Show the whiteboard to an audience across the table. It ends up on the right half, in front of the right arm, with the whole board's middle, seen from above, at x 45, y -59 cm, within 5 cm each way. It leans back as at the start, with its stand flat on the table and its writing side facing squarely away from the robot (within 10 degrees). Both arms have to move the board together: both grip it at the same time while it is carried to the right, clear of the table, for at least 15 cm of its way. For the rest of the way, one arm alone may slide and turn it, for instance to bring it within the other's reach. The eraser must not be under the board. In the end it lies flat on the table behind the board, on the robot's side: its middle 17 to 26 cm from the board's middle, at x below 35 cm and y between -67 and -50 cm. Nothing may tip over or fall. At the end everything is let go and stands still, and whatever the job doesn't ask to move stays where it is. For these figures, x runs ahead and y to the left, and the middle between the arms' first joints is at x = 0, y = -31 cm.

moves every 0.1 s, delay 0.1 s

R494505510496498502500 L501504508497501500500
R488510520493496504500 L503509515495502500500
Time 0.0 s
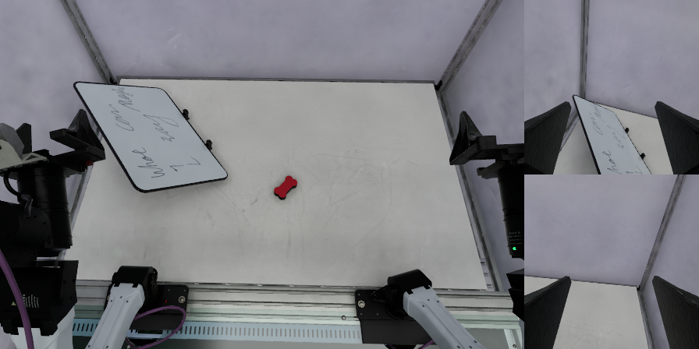C561 R586603331502472596599485494088 L421611337480471593597485517088

R482517531488494506500 L504514524492503500500
R477521536485492508500 L505519530490503500500
R477520533486492509500 L506520530489504500500
R476517527487492510500 L507521529489506499500
R476513522489492512500 L506520527490506498500
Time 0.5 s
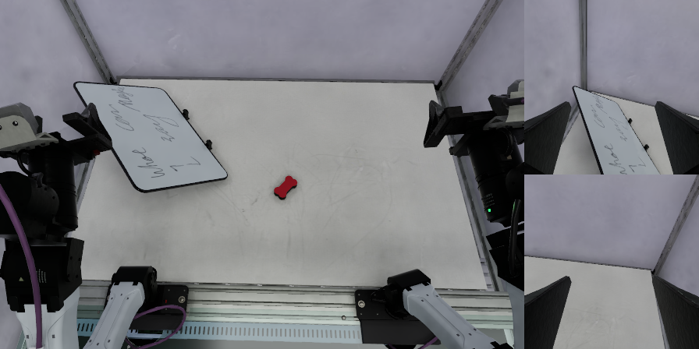C561 R580613346498490599599489501088 L422616346481481596598488517088

R477508517491493512500 L505518524492506497500
R476510518490493512500 L505519523492506496500
R475513519489494512500 L506521523491507496500
R476512517489494512500 L504519521492506496500
R474514516488495512500 L503521521491506495500
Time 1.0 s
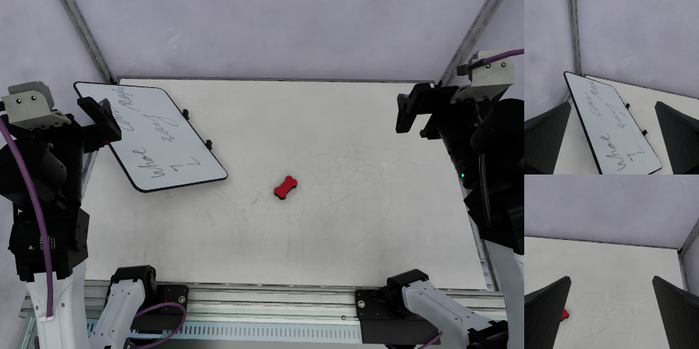C561 R572622358492509599600500508088 L423624355485494599598488514088

R474514515488495512500 L502522521491505495500
R474513513489495512500 L502520518492505495500
R476513511489496512500 L501521517492505494500
R474513511488497513500 L499521516491505493500
R475510510489497512500 L499519514492504494500
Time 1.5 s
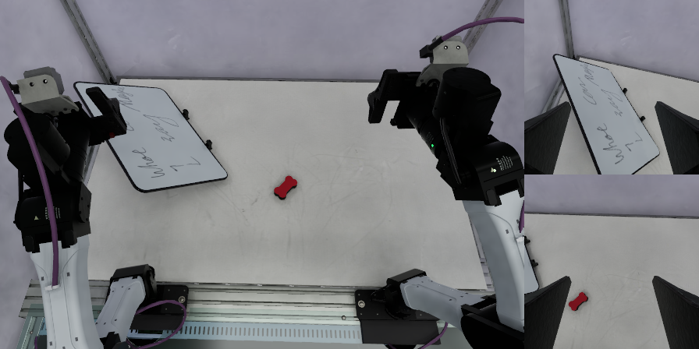C561 R564635368488529595599512509088 L422633363489508599598485512088

R473514510488498512495 L500520514492505493500
R473517510487499511495 L500519513493505492500
R475514507489499511500 L499516510494504492500
R474515508488500511500 L498518509493504492500
R475518507486501511500 L498520509493505491500
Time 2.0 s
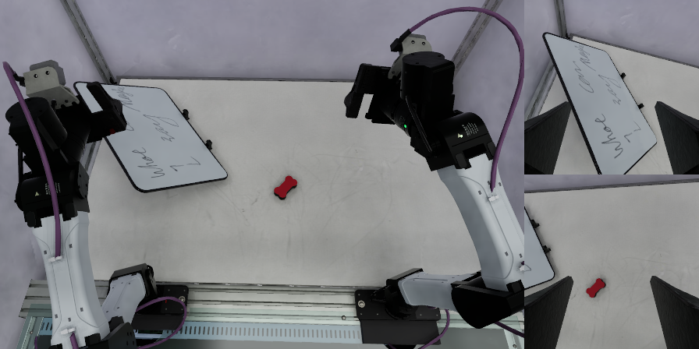C561 R555647375484546587597522506083 L420642370493521597597479512088

R476513505488501510500 L498518507494504491500
R475517505487502510495 L497518506493504490495
R474520504486503510495 L499520506493504490495
R476514503488503509500 L499516504494504491500
R475517503487504509500 L498516504494504490500
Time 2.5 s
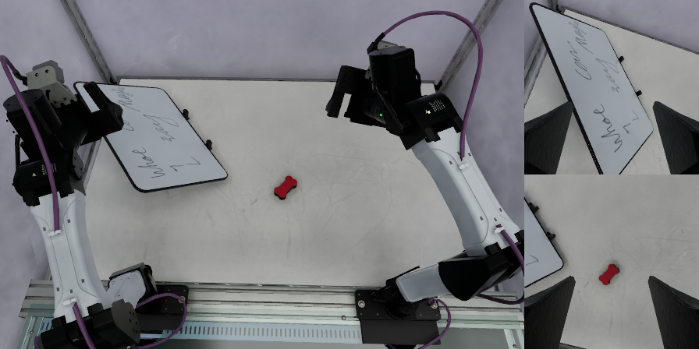C561 R547659379482562576595530498079 L417652374498534594595471513084

R475520501485504508500 L497517503493504488500
R477515500488504508500 L497515502495503489500
R476519499486505507494 L497515501494503488500
R476522498485506507494 L498514500495503488500
R479516497487506506500 L498512499495503489500
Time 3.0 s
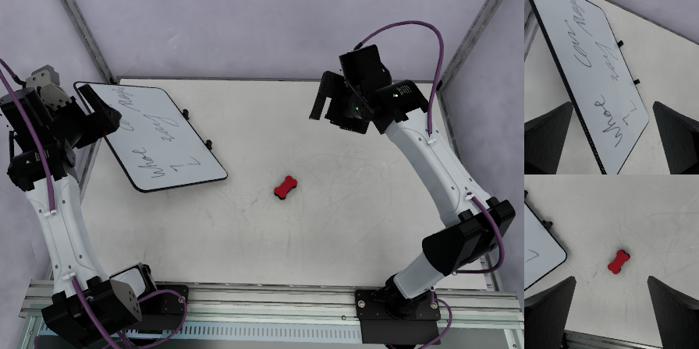C561 R539672382482575563593534486075 L414660375503544590591462515084

R478520496486507506500 L497514499495503487500
R478523495484508505500 L497514498495503486500
R480516495487507505500 L498511498496503487500
R480521494486507504500 L498512498496503486500
R480524491484508503500 L499512497496503485500
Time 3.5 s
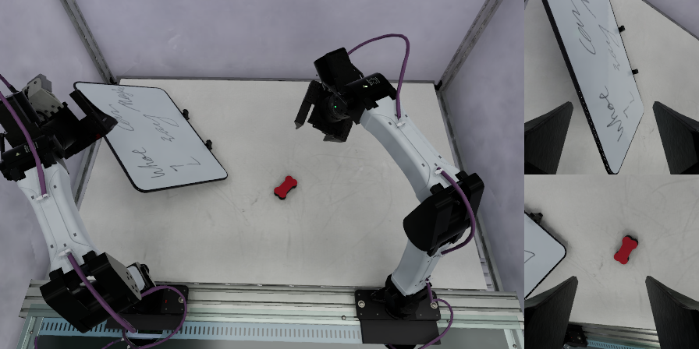C561 R533685383484586548590532472073 L410668376510552585585451520084

R482518491487508503500 L499509497497502487500
R481522490486509502500 L499511497496502486500
R482526488485510501500 L500512497496502484500
R484520489487509501500 L500510497497502486500
R483524488486509500500 L499511497497501484500
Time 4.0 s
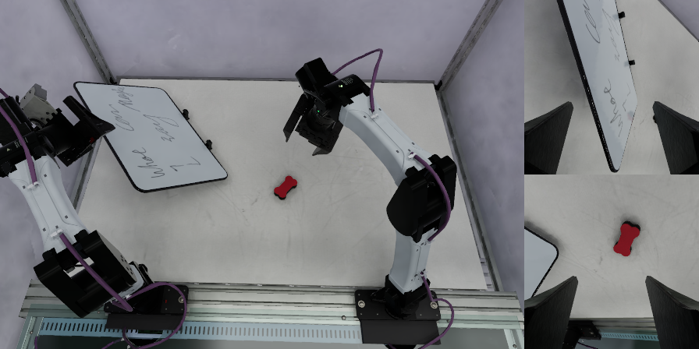C561 R527698381488594532587525458073 L406675375518556581577441524084

R484526486485510499500 L501511498497501484500
R485521487487510499500 L502509498498501484500
R486525485486510498500 L502513500497500483500
R488525484486510498500 L503513501498500483500
R488523485487510498500 L504513502498500484500
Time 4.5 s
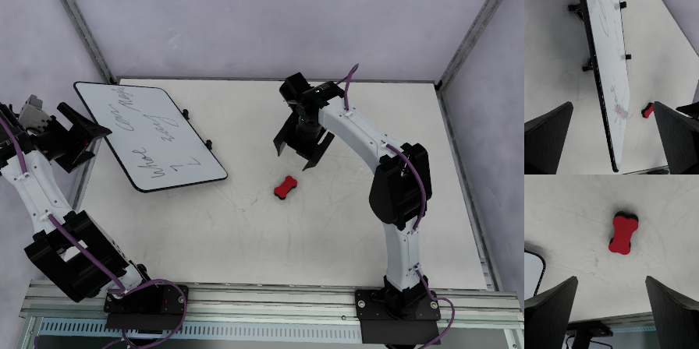C561 R523712378494599516582514445073 L404681375525558577567432530084

R491514488491508498500 L504507502500500487500
R492510488493507498500 L504504505501500490500
R493506490495506499500 L504502507503500491500
R494506490495505499500 L503503509503501492500
R495509489494504498500 L503503509503501493500
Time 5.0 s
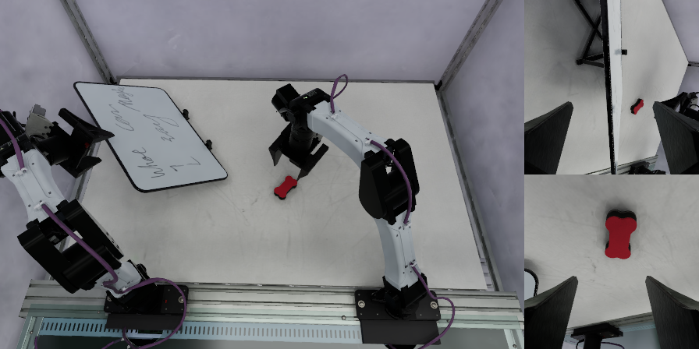C561 R520720376497600507578507437073 L404687376531558575557425534084

R496510489494504498500 L504501508503501494500
R496508489494503498500 L505499507503501495500
R496506489495503498500 L505498507503501495500
R497506489495502498500 L504499507503501495500
R497505489495502498500 L505500507503501495500
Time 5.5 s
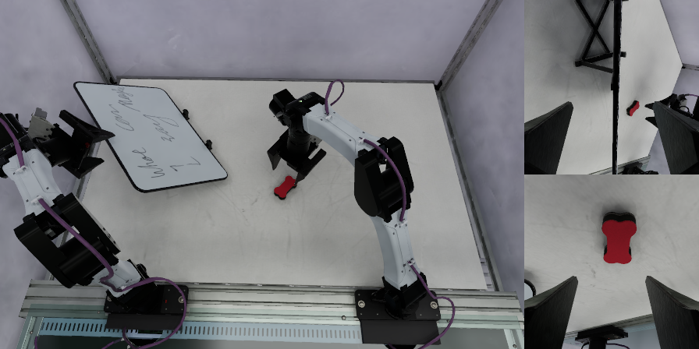C561 R519725375499600503575503434073 L404689378532558575553423537084

R497504489496502498500 L506499506503502495500
R498502490496502499500 L506496505504502496500
R498499491497501499500 L506494504504503497500
R499498491497501499500 L506493503504503497500
R499498491 L506493502504503498500
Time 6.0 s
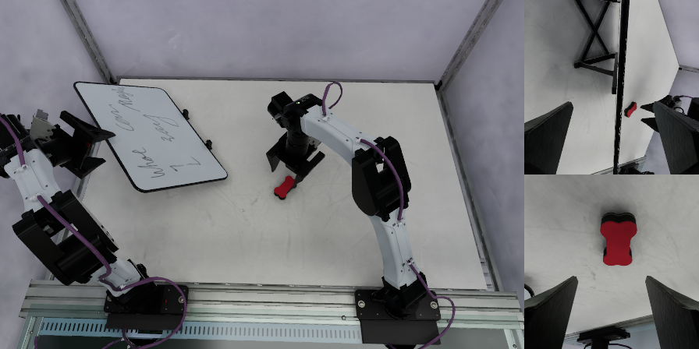C561 R519726374499600501574501433073 L404691379533557575551422537084

R499498491497500499500 L505494502504502498500
R500498491 L504495502503502498500
R501499493 L504496502
R501499495 L503497501
R501499498 L501498500
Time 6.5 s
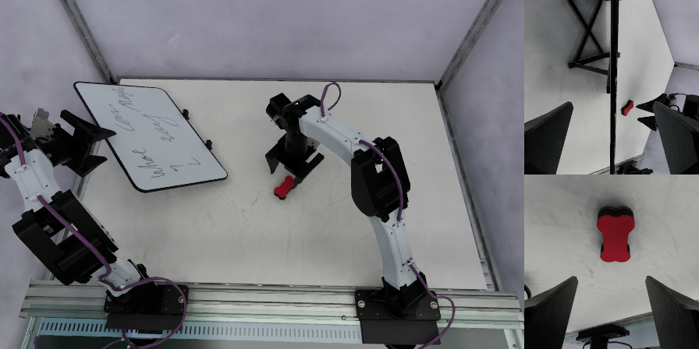C561 R518726372500600499574500433073 L405690379536554576549420534084

hold
hold
hold
hold
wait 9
R502511503501500500493 L504507510500500500479
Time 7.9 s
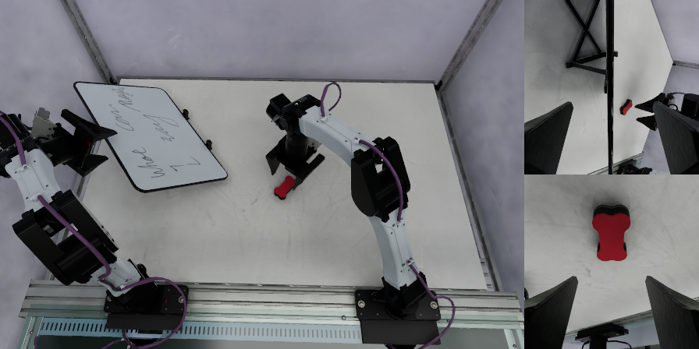C561 R518726372500600498574498433073 L405689380536554576549420533083

R503523504501500500493 L507513519500500500479
R504524503501500500495 L506514518500499501485
R505527501500500499494 L505519521499499501478
R505524502500500499494 L501520520499497501479
R504521503 L501519521499497501485
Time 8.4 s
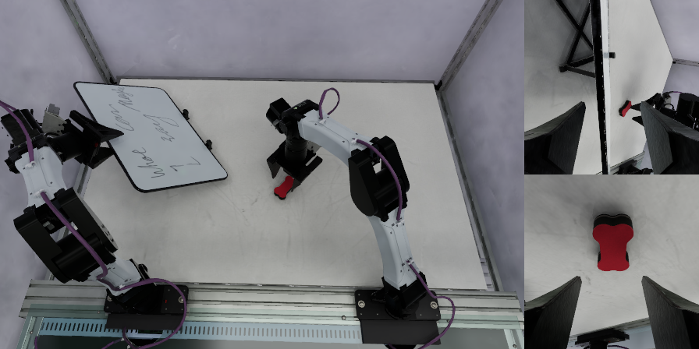C561 R518731372500600498574499433063 L409691384538553576550419532050

R505520502 L501519519
R506517501 L499514515
R506516500 L497513513500498501491
R506515500 L498512512500498501491
R507516500 L499514511499498501493
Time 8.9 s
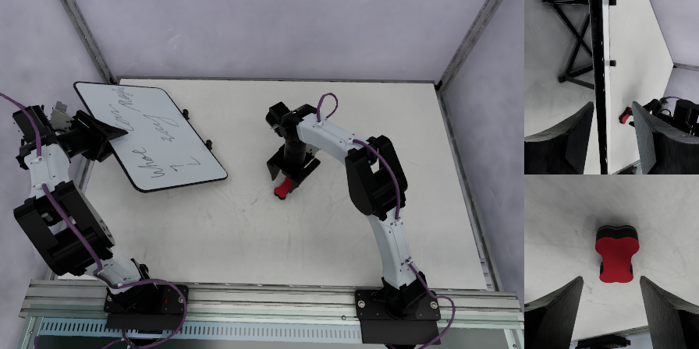C561 R518735373499600499574500433061 L410695389537553576549419532037

R507517500 L500514511
R507515499 L499512508
R507515499499500499493 L497511506499498501484
R507515499499500499493 L497510504499498501484
R507513499499500499495 L497509503499498501488
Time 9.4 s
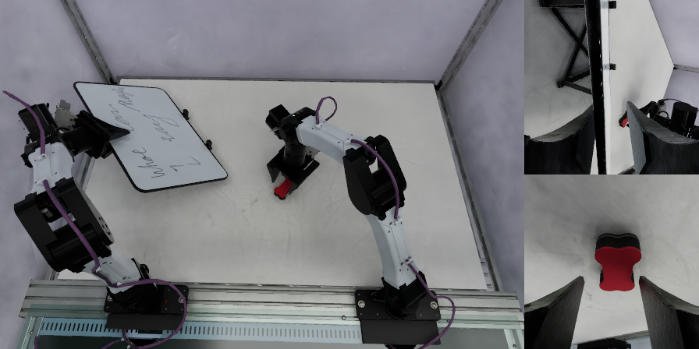C561 R518737373499600499574500433057 L411696391537553576549419533024

R507511499 L497509503
R507509499 L497509503
R507508499 L498508503
R508508499 L499506502
R508508498 L499502501
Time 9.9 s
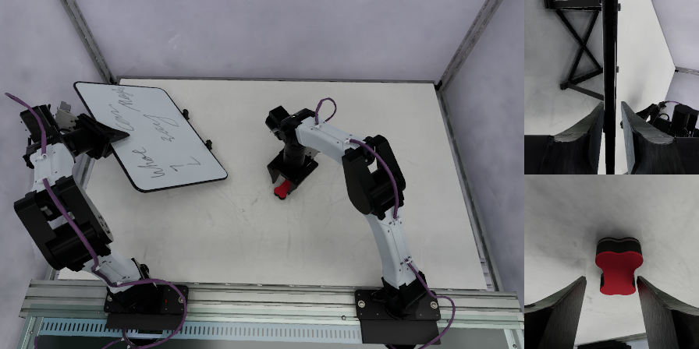C561 R518739373499600499574500433054 L411698392536554576549420534018

R506507498
R504504499
R502501502
R502500502
R502500501
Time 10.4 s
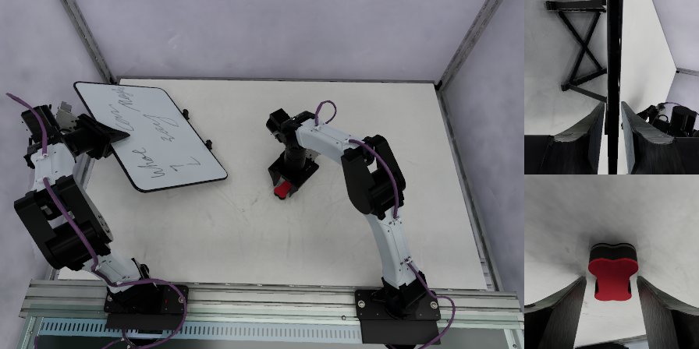C561 R519740372500600498575499433054 L411699392535554576549420534018

hold
hold
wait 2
R501500499500500500460 L501499500500501500482
R500500499500500500460 L501499500500501500482
R500500499500500500460 L501499500500500500490
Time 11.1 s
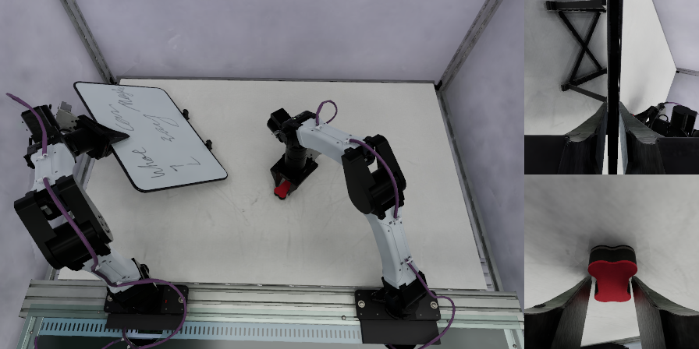C561 R519741372500600498574499433036 L411699392536554576550420534008

R500499500501500500470
R500499501501500500471
R500499501501500500471
R500492500
R500486500
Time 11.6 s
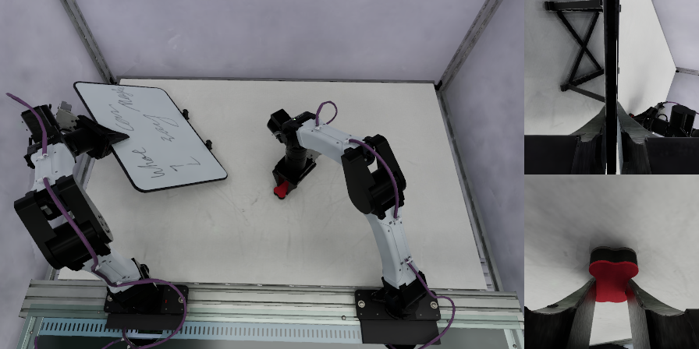C561 R519741372500600498574499433029 L411698392536554576550420533005

R502478500
R503471499
R504466499
R503464502
R503463503503500502490
R503463505504500502490
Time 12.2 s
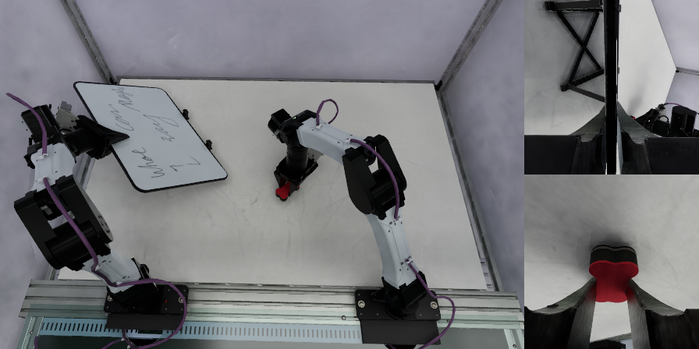C561 R521739370502600495574495433029 L411698392536554576550420533005

R504465504504500502490
R503467504504500502490
R503467503504500502490
R503468503504500502490
R502470504504500502490
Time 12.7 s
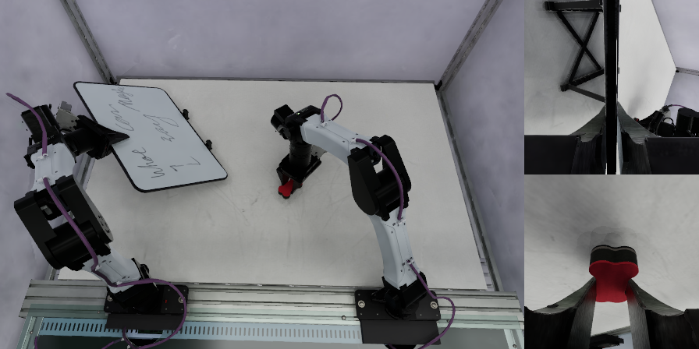C561 R522735369502600494574494433029 L411698392536554576550420533005

R501473505505500503490
R500475505505500503490
R499476506505500503490
R499478505504500502490
R499479504504500502490
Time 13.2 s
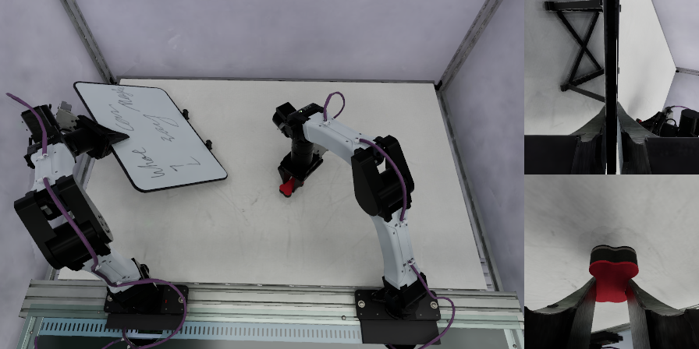C561 R523733370502600495574495433029 L411698392536554576550420533005

R498481504504500502490
R499485504503500502490
R499491503
hold
R501504499
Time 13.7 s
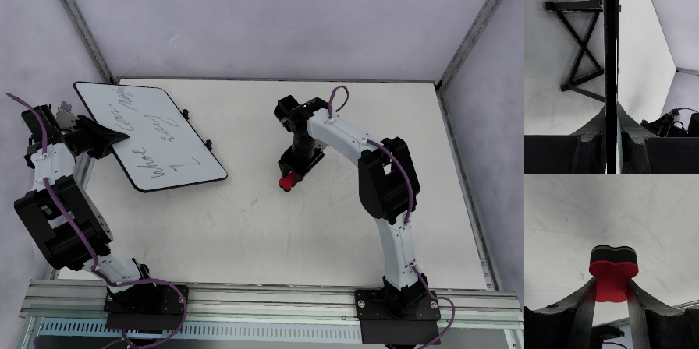C561 R522726371499600499574500433029 L411698392536554576550420533005

R500505499
R500505499
R500505499
R500505499
R500505499
R500505499
R500505499
R500505500
R500505499
R500505500
R500504500
R500504500
R499502500
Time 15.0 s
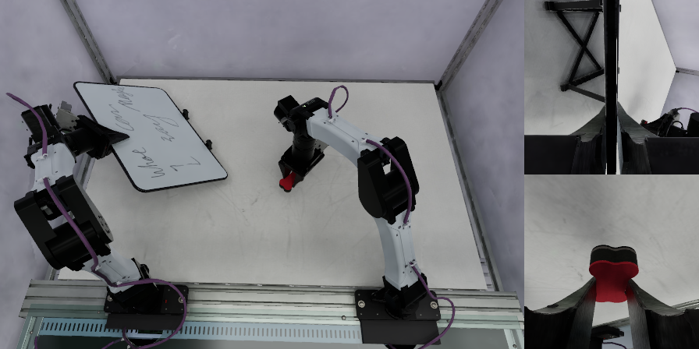C561 R523727371500600498574499433029 L411698392536554576550420534005

hold
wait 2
R512498495501495500490 L500497499502500499496
R525496490501489500490 L501493499504500498496
R538495484501484500490 L506493499504498498496
R544485485503481502490 L511492499504497499496
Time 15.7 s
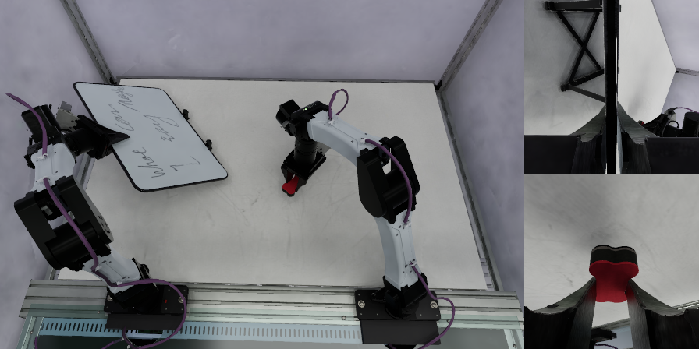C561 R527731368502600495577495437029 L411698392535554576549420534005

R536478491505481504490 L513491500505497499496
R535479491506479504490 L522492502505493499496
R536485489505477503490 L531492503505491499496
R531490487503480502490 L530493504505491499496
R533490488504478502490 L534492508505489498496
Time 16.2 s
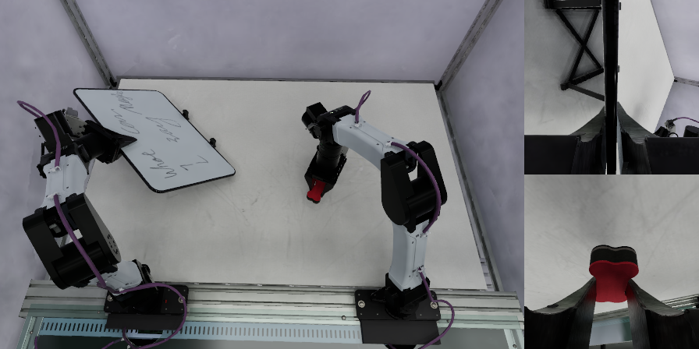C561 R542728362502600495589496455029 L418698389528555579546421539005

R535490488504476502490 L534493511507487499496
R528491490504480502490 L525493512507489500496
R530492490504479502490 L528492514507488501496
R531494491505477502490 L528492517507486501496
R525496491504481502490 L522492516508488501496
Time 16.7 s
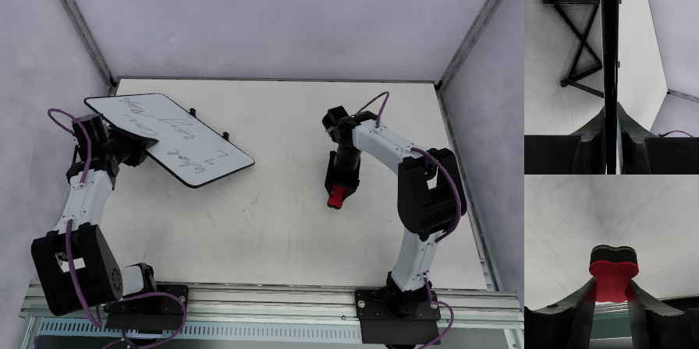C561 R554728357501600495597498476029 L432698388518556581540421546005

R527496492504479502490 L525493517508486502496
R527497493505477502490 L525492519508485502496
R521498493504481501490 L518492519508487503496
R522499492504479501490 L522492521508485503496
R522500494504477502490 L523492524507484503496
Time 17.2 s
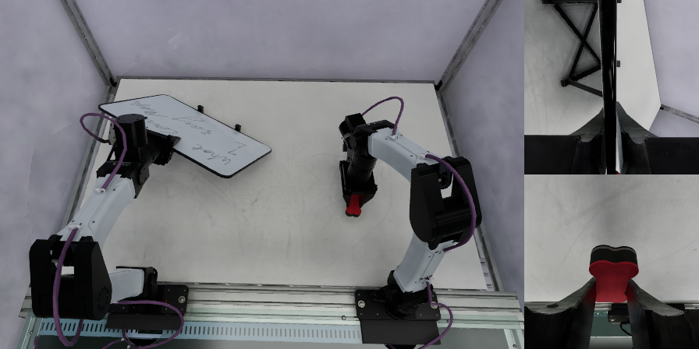C561 R564729352501600495600499498029 L445698389508556582533421551005

R518500495504481501490 L515492524507485503496
R520502495504480501490 L520492528507484504496
R519503496504478502490 L522492529506483504496
R515502497504482502490 L516491527506485504496
R517506496504482501490 L519491528506484504496
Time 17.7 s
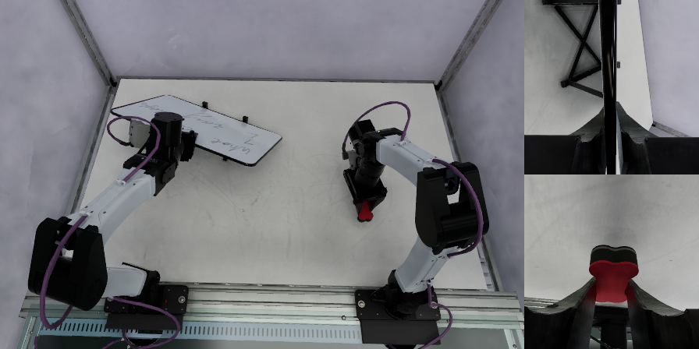C561 R571732349501600495598500521029 L457698393495556583526420555005

R516511497505481502490 L521492529506483504496
R513509497504484501490 L516492526506486504496
R511512500504489501490 L520494529505484504496
R507516504505494501490 L520495530504483503496
R505516503505497501490 L520497530502484502496
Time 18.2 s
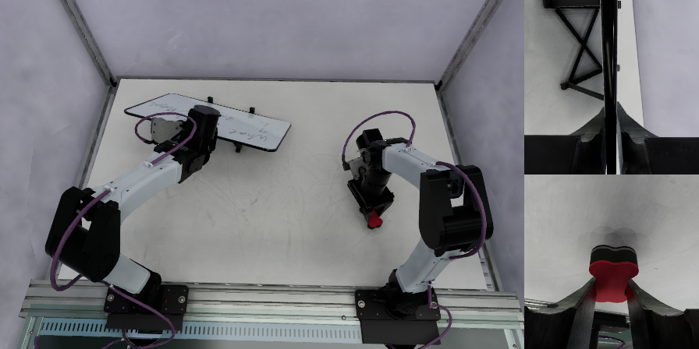C561 R577736347501600495593501538029 L467698399482555582519421558005

R503513501503498501490 L516499526502486502496
R501507503503499501490 L504499516502490502496
R500504503 L498499510502494502496
R500503501501500501519 L496500509502496503529
R500503499500500500519 L495500509502497503529
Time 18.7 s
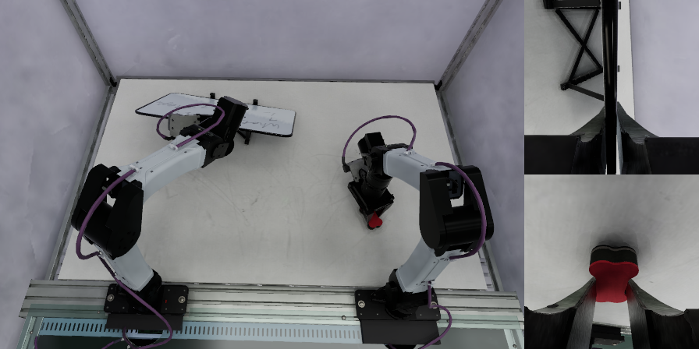C561 R577739348500600499592500540029 L474698403473555579513421560006

R500503498500500500518 L496498509502497502525
R500503498 L499497510503498501500
R500502497 L500498510503498501500
R500501498 L499499508
L500499506
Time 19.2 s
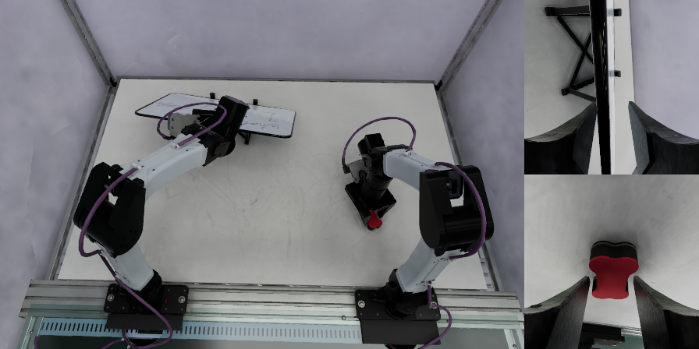C561 R578740347501600498592500540047 L473699404470554578514421560033

R500498500500500500518 L500496504
R500496500500500500518 L500497503
R500489500500500500513 L500498503
R500482501 L500499502
R500473502
